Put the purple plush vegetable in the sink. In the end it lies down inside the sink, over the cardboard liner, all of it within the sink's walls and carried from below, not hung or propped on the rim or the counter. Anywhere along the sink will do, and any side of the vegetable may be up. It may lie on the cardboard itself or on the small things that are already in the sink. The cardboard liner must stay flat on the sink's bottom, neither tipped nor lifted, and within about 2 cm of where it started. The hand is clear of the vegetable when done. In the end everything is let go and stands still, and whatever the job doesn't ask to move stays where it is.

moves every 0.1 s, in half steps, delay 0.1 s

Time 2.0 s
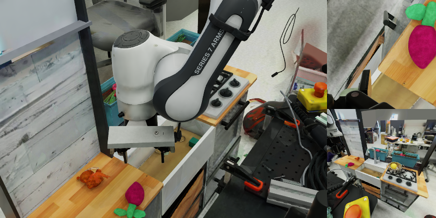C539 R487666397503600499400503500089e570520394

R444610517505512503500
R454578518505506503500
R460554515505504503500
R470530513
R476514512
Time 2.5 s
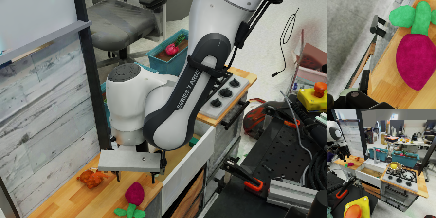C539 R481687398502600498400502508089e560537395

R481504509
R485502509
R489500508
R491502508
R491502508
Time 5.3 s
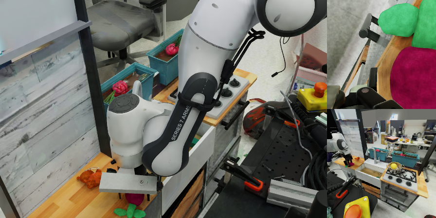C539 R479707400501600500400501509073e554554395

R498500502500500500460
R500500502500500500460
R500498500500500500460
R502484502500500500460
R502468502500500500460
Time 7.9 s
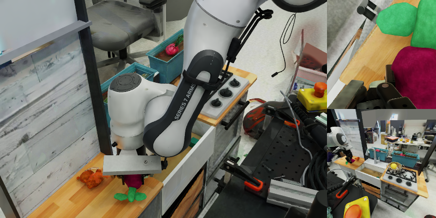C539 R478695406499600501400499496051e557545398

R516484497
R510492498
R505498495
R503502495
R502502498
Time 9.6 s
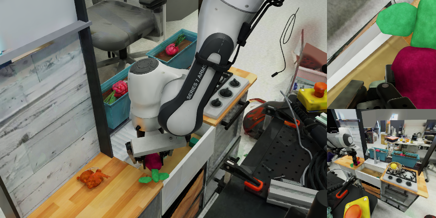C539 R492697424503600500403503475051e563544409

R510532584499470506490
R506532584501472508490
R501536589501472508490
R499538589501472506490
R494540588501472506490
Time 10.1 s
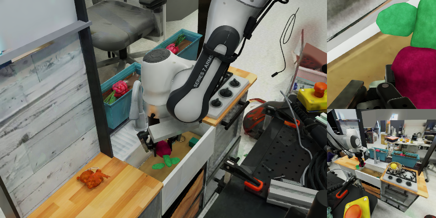C539 R498699438503600500408503460051e568546417

R494550588501480504490
R497558590501488504490
R496562584501494504490
R494580572
R492596560
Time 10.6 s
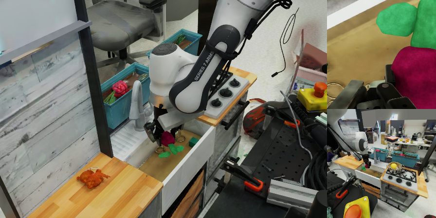C539 R501704455501600500414501450051e572554425

R488604549
R485614535
R486620525
R485600519
R485592517
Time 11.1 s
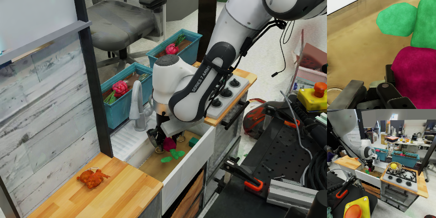C539 R503719461501600498414500449051e573568428

R484584515
R484572513
R484562511
R485546507504500499521
R485532507504500499521
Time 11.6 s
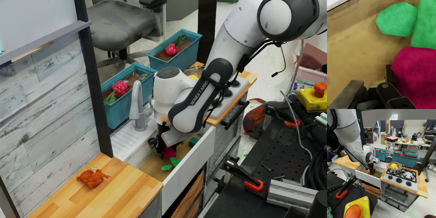C539 R503729462500600498414499449051e573579428

R487522506504498499521
R487516504504498499515
R490492504504500499507
R492470501
R494430499
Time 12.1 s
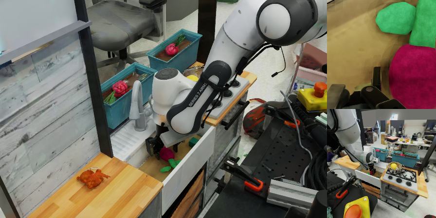C539 R501729463500600499414499449072e573579427

R499394496
R512364488
R525348480
R544362470
R555382463497504496500
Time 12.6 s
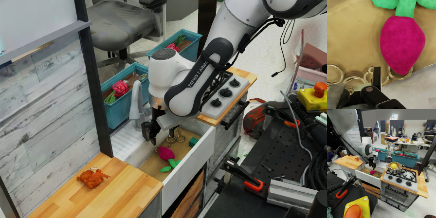C539 R498710465499600501415499447072e573564428

R551426465497506496500
R540462471497506496500
R525488480498506498500
R514502486498506500500
R506506489500506500500
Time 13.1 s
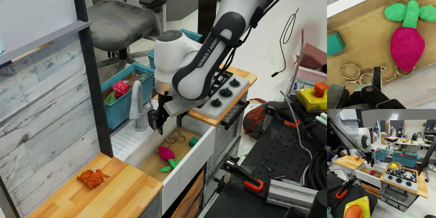C539 R504697461501600500415501447072e576548427

R501506494500506502500
R497504496500506502500
R497502496500506502500
R498502498500506502500
R498502498500506502500
R498502498500506502500
R498502498500506502500
R497502496500506502500
R495502497500506502500
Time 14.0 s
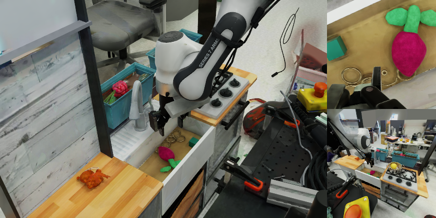C539 R505698460501600499415501447072e577548427

R496502499
R496502499
R496502499
R496502499
R496502499
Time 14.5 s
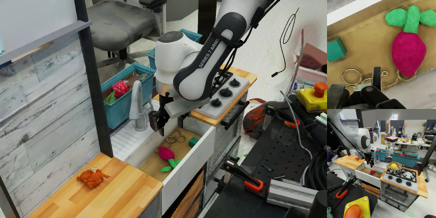C539 R505698460501600499415501448072e577548427

R496502499
R496502499
hold
hold
hold
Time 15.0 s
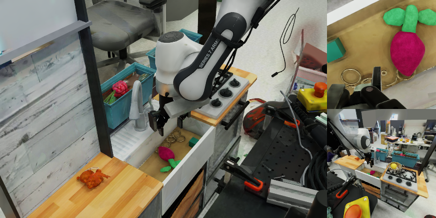C539 R505698460501600499414500449072e577548427

hold
hold
hold
hold
hold
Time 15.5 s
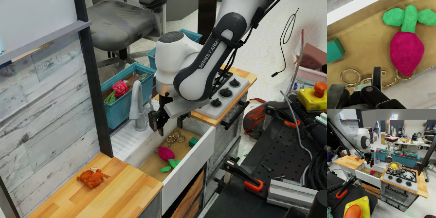C539 R505698460500600499414500449072e577548427

hold
hold
hold
hold
hold
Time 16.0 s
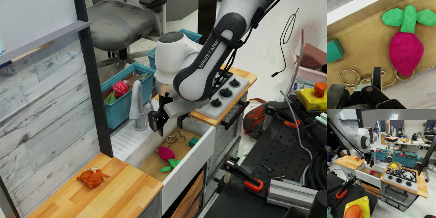C539 R505698460500600499414500449072e576548427

hold
hold
hold
hold
hold
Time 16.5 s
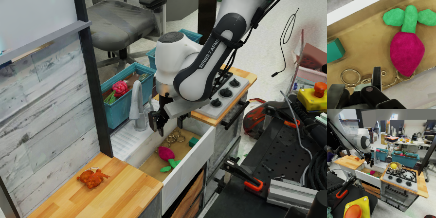C539 R505698460501600499414500449072e576548427

done
